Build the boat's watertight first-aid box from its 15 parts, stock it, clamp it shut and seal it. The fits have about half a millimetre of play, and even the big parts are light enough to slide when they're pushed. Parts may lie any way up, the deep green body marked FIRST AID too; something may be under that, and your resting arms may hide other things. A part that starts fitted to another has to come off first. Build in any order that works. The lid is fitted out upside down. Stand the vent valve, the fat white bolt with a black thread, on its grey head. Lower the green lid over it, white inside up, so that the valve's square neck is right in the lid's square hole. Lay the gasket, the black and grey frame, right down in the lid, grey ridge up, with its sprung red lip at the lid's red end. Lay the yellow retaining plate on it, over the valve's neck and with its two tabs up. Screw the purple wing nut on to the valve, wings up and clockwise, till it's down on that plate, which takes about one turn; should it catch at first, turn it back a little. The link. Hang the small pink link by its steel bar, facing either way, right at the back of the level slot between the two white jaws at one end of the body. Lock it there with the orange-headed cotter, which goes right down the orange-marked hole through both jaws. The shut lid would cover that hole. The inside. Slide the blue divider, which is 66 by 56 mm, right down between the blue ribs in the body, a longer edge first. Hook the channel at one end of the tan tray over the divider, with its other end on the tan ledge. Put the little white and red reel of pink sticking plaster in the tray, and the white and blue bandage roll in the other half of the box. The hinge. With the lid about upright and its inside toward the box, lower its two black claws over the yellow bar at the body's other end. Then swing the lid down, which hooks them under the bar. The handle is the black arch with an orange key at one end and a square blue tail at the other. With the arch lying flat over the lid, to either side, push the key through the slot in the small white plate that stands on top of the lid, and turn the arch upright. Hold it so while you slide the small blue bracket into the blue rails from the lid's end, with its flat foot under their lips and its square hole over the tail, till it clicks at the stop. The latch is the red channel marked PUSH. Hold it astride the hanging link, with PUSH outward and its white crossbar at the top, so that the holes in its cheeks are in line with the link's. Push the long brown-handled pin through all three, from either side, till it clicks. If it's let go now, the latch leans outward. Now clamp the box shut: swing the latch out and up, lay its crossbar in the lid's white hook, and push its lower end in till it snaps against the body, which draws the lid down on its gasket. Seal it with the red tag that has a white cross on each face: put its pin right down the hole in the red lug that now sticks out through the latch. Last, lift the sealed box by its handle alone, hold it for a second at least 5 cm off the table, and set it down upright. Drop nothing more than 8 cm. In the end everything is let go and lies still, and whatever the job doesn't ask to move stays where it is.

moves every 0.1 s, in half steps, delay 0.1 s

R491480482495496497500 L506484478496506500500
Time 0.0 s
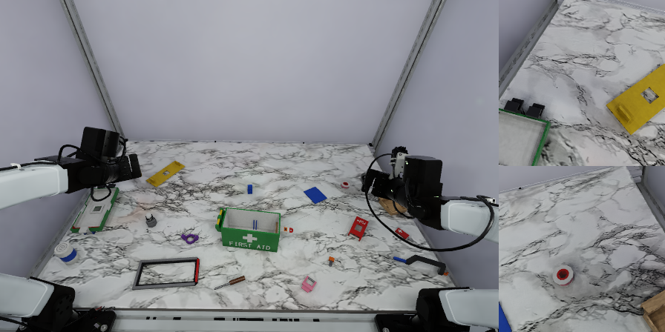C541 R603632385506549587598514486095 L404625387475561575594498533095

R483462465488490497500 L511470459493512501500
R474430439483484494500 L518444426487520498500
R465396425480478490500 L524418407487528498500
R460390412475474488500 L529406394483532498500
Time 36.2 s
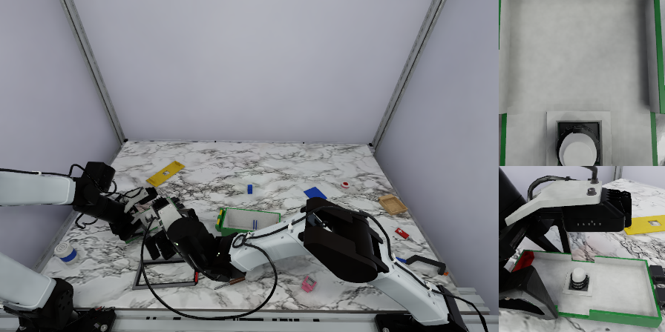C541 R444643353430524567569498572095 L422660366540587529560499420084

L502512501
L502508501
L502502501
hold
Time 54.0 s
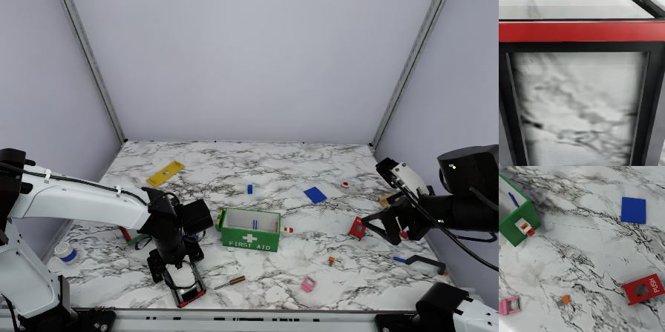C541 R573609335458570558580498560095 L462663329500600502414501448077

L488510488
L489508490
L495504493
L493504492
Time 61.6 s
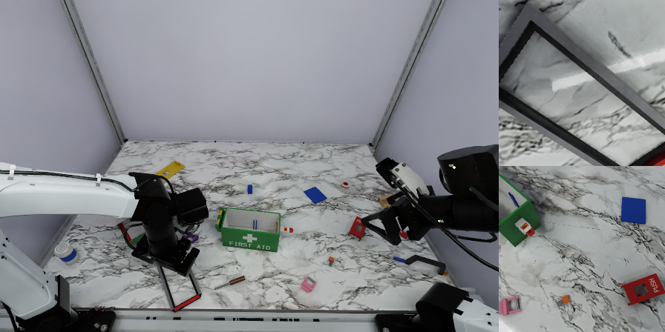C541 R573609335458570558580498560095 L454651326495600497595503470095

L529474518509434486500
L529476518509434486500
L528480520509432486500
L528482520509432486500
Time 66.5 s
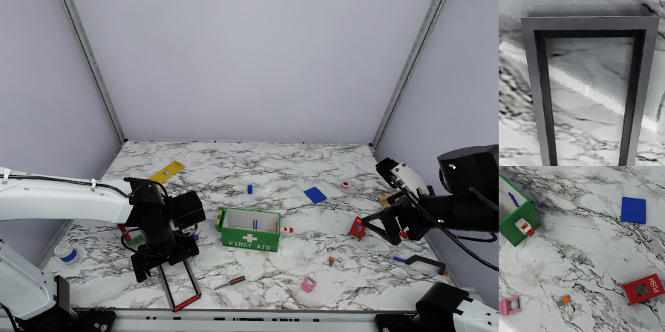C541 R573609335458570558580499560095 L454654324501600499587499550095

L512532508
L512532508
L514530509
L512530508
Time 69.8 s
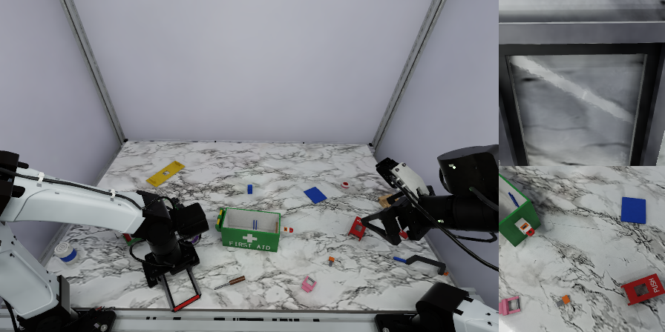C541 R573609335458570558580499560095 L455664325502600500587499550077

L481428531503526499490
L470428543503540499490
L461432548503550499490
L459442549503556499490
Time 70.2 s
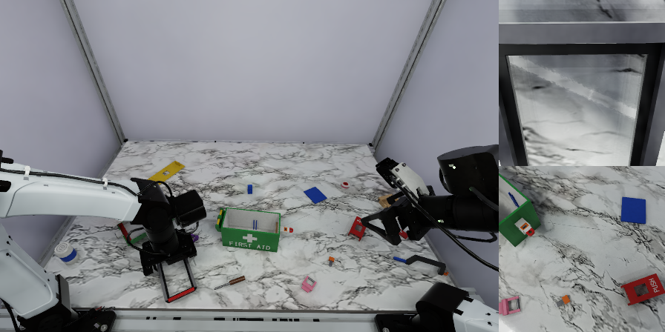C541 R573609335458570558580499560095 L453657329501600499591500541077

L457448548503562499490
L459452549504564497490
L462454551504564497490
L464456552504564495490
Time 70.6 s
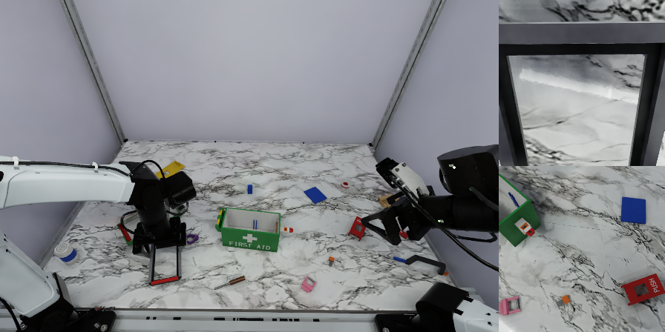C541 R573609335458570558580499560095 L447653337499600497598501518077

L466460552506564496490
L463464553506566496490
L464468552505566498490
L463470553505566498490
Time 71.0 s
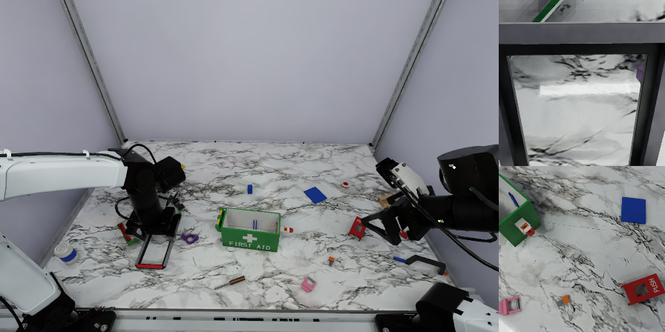C541 R573609335458570558580499560095 L441649346501600498599499488077

L463472553504564500490
L462478555504564500490
L462480555504564500490
L462482555504564500490
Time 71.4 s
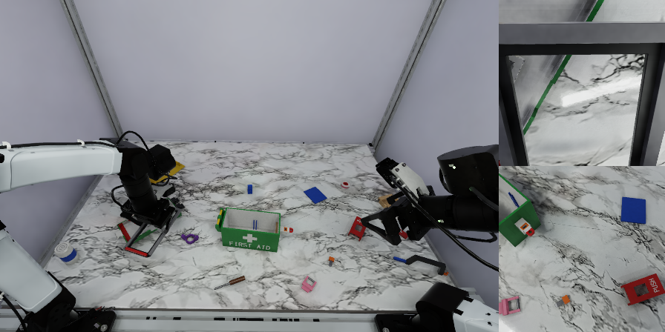C541 R573609335458570558580499560095 L436647353501600498594499465077

L463484558504564500490
L463488558504564500490
L464492556506562501490
L474492541506548501490
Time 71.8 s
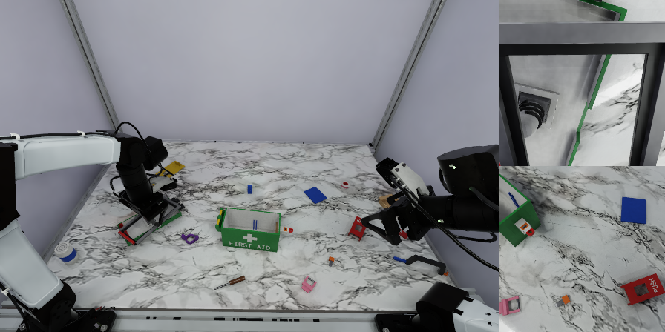C541 R573609335458570558580499560095 L431647362500600497581498442077

L477494538507544499490
L482494538508538497490
L483494541508534497490
L488492534508524497490
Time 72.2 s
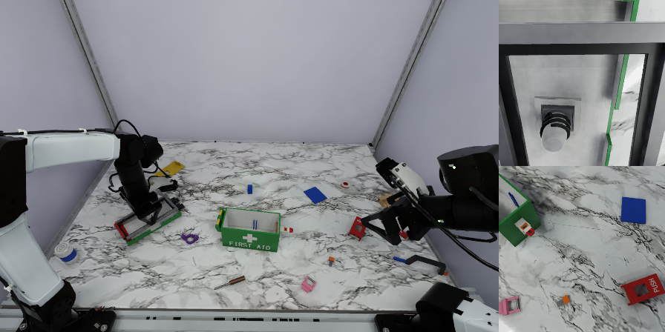C541 R573609335458570558580499560095 L428649365499600495568498427077

L495494529510518498490
L498496523511510496490
L498502523511506496490
L497506521508504497490
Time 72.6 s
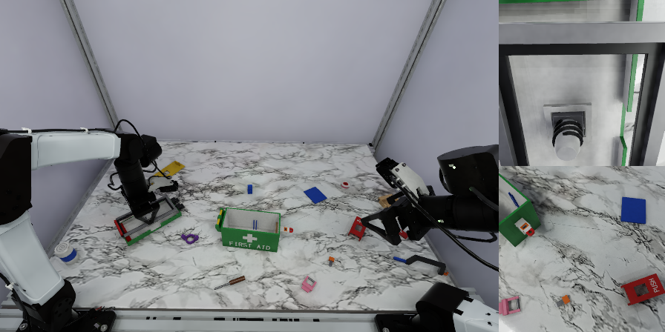C541 R573609335458570558580499560095 L427650367499600496562498422077

L495512515505504498490
L493512510
L493508505
L493502505
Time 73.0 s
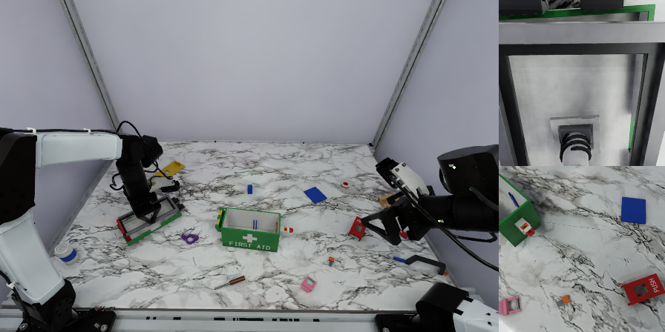C541 R573609335458570558580499560095 L427652369499600497561498421077

L494500504
L494498504
L494498504
L494496504
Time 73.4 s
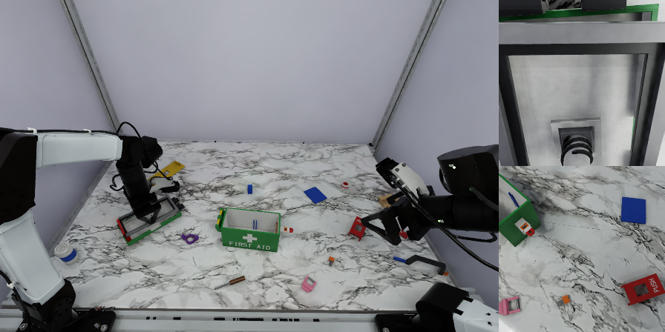C541 R573609335458570558580499560095 L427652369499600497560498420077

L496496503
L499494502
L502494501
L501492503
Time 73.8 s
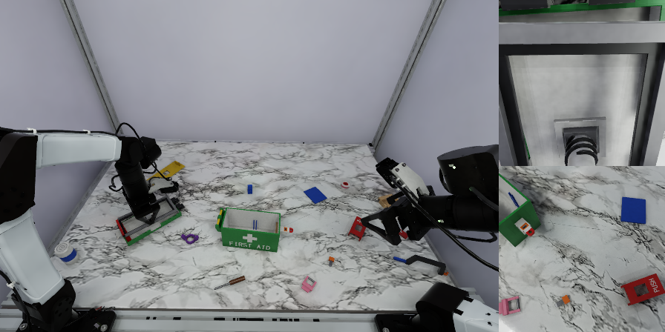C541 R573609335458570558580499560095 L426653369499600498560498420077

L501492503
L501492503
L501492503
L502494501
hold
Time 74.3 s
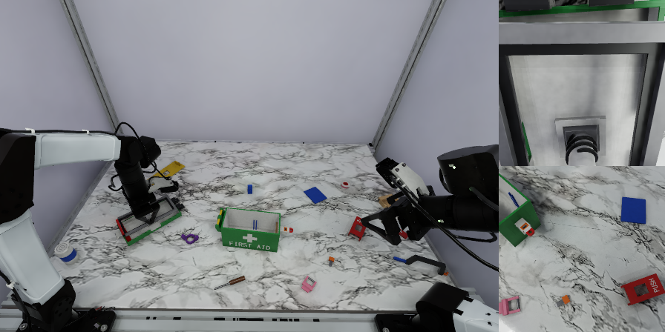C541 R573609335458570558580499560095 L426652369500600498560499420077

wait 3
L504504500500494500490
L507508499501490498490
L505510498501490498490
L505514498500492500490
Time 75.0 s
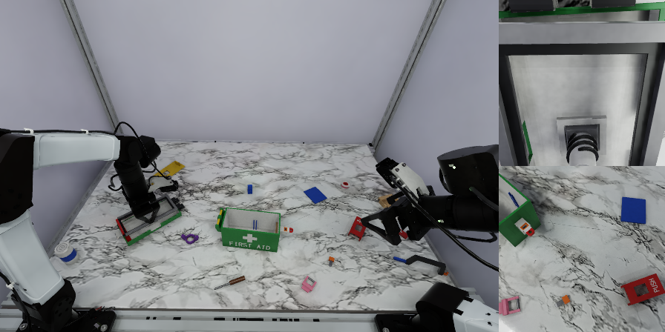C541 R573609335458570558580499560095 L426652369500600499562499421077

L504512495
L506510496
L504510495
L503510495
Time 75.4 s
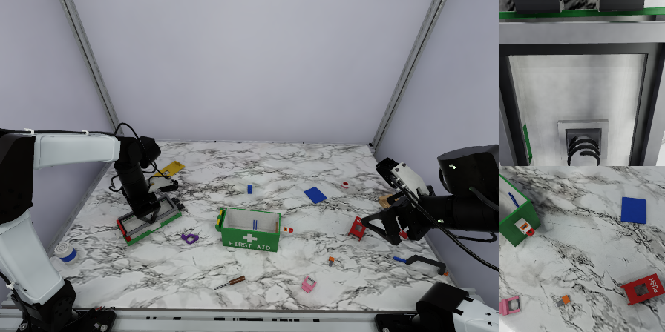C541 R573609335458570558580499560095 L427653369500600500563500422077

L502508496
L503508495
L502508496
L502506496
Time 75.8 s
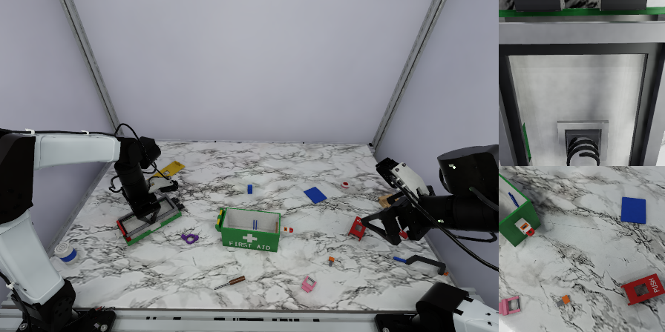C541 R573609335458570558580499560095 L426653369500600499564500423077

L503504499
hold
hold
hold
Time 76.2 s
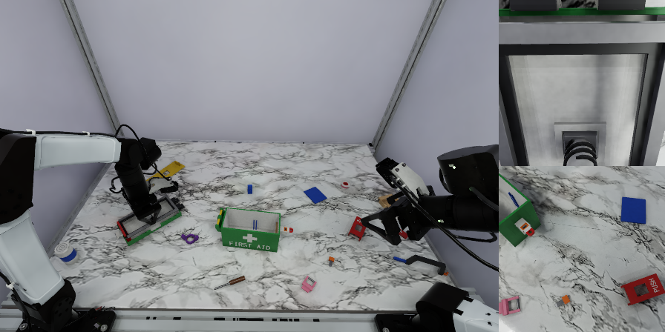C541 R573609335458570558580499560095 L427653369500600499564500423077

hold
L500508500
L500512500
L502516501
L504518502
L504520502
L502524501
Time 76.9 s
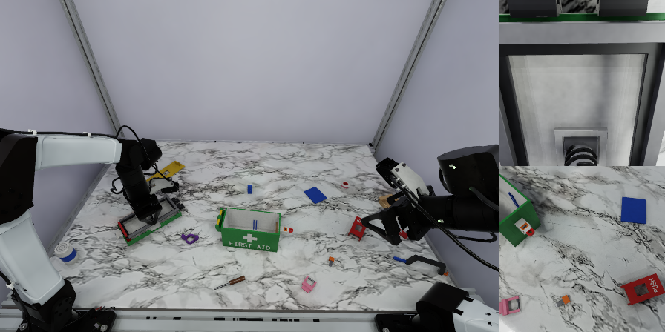C541 R573609335458570558580499560095 L427654369500600500564500423077

L498524499
L496524498
L496524498
L495526497
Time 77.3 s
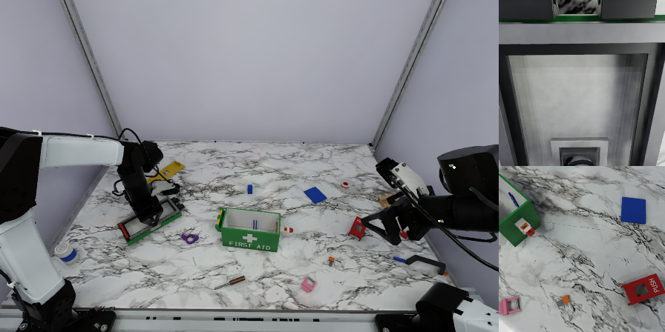C541 R573609335458570558580499560095 L427656369500600500564500423077

L496522498
L496516500
L496510498
L496510498
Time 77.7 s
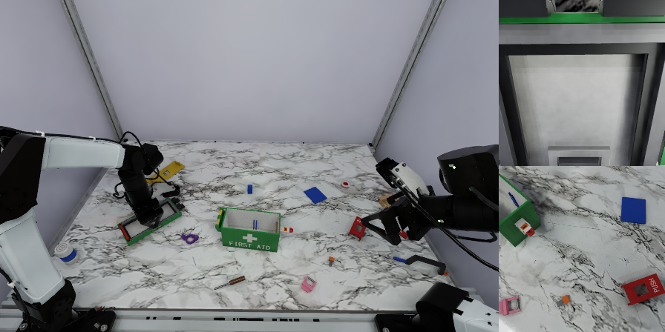C541 R573609335458570558580499560095 L427658369500600500564500423077

L496510498
L496510498
L496508498
L498506499
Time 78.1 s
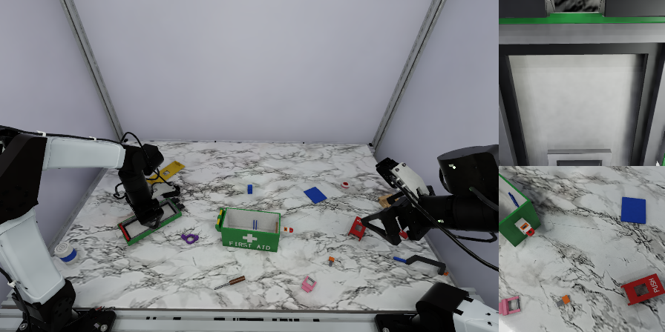C541 R573609335458570558580499560095 L427659369500600500564500423077

L499506497
L499506497
L498504499
L499504497
L498504499
L498504499
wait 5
L500502500
L500500500
L500500500500500500515
L500500500500500500515
L500500500500500500514
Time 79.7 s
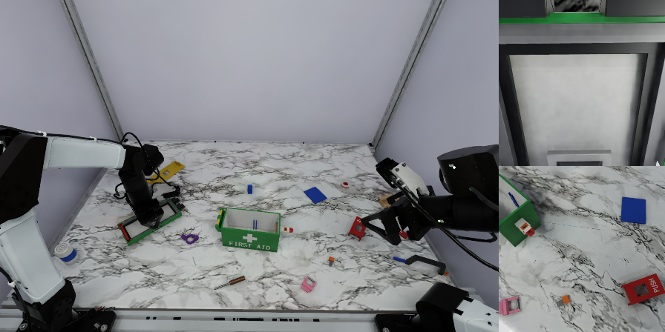C541 R573609335458570558580499560095 L427659369500600499564499423083

L502494501
L502486505
L502486505
L502486505
L502486505
L502486505
L502488505
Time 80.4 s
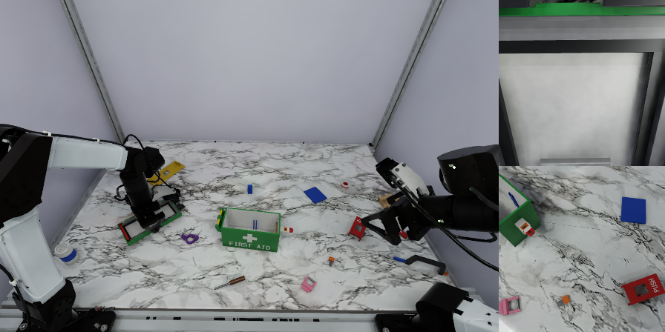C541 R573609335458570558580499560095 L427661368500600498564499423090

L502490505
L501494503
hold
hold
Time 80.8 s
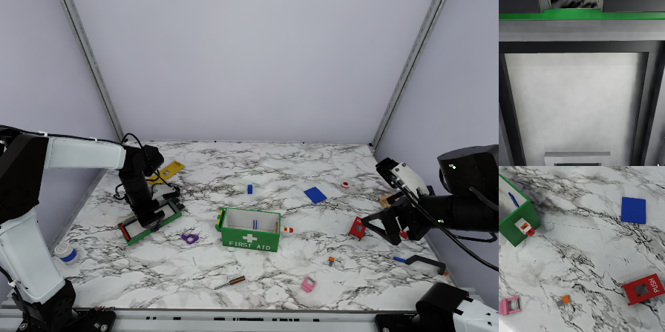C541 R573609335458570558580499560095 L427659369500600499564500423090

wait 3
L501498503
L501498503
L501498503
hold
L499476497500500500500
L495454491497498501500
L495438502499490502500
L493434510500480500500
L487452518499466502500
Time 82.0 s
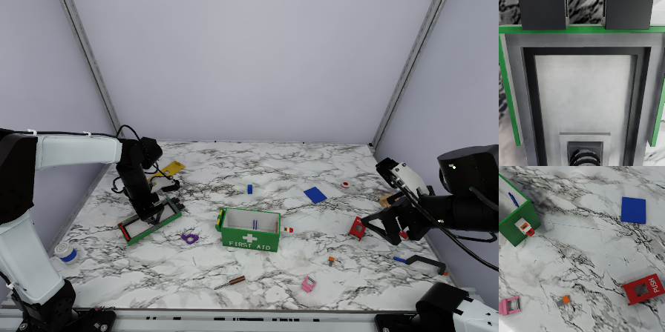C541 R573609335458570558580499560095 L428652371501600503565502424090

L482470520499454502500
L478484523499444502500
L478492527499440502500
L480500533499438502460
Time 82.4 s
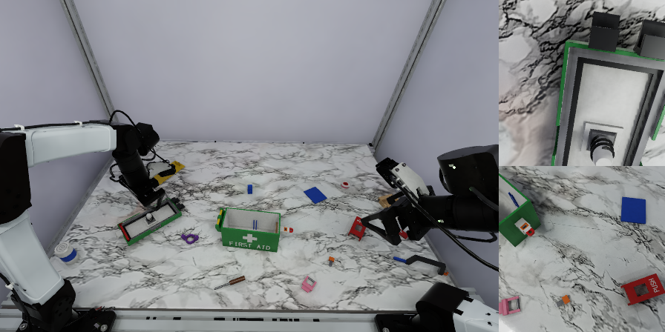C541 R573609335458570558580499560095 L427644376502600508578504437090

L481506535497438501460
L480516537497438501460
L480520537497436501472
L479520539499436502478
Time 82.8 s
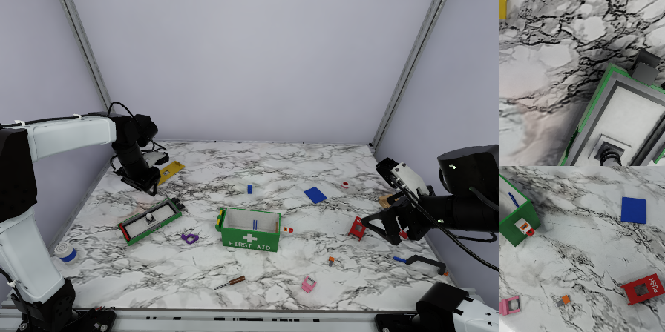C541 R573609335458570558580499560095 L425641382501599512592504460039

L478520541499436502492
L478522541499436502500
L476524540499436502500
L477526538499436502500
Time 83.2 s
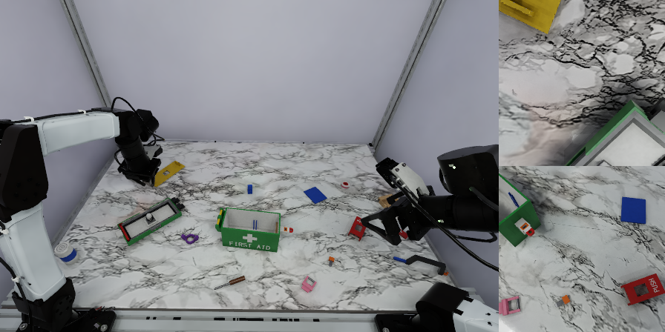C541 R573609335458570558580499560095 L424640388498599515599504486024

L477526538499436502500
L476526540499436502500
L475528539501436503500
L475530539501434503500
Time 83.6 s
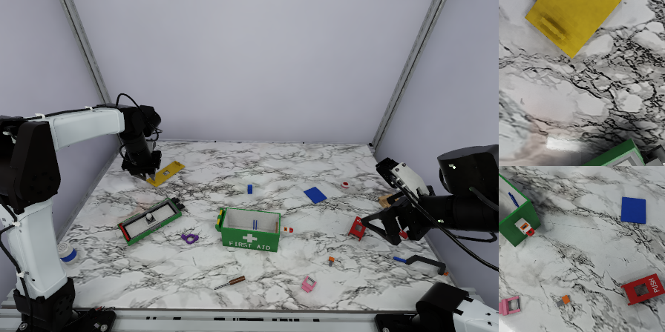C541 R573609335458570558580499560095 L422640395495598518599503514024

L474532536500434504500
L475534539501434503500
L473536538499436502500
L472540535498436504500
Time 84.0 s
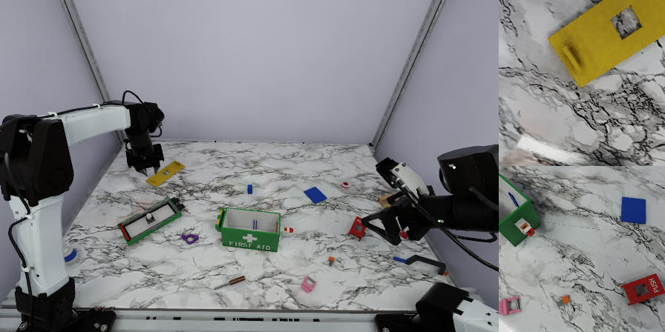C541 R573609335458570558580499560095 L421641401491598519591501541024

L470542534498436504500
L474540521497450505500
L475542515496456505500
L475540510496462505500
